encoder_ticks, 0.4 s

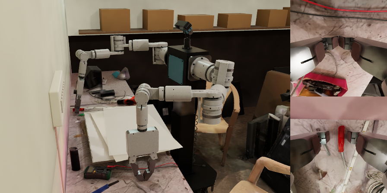R joints -2 66 7 -33 80 80 16, 732 -457 15, 21 -3 -98, -16 -99 0, 73. L joints -6 43 8 -76 -95 88 68, 553 562 4, -1 0 -100, -99 14 1, 15. Torso joints 169. Base. Camera 975 1634 876, -35 -87 -34, -93 37 0
2025,2802,2125,1676,2963,2959,2233,73,1981,2540,2139,1186,966,3050,2818,15,169,0,0,2048

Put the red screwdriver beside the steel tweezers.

2046,2791,2124,1657,2967,2981,2240,72,1981,2540,2139,1186,966,3050,2818,15,169,0,0,2048
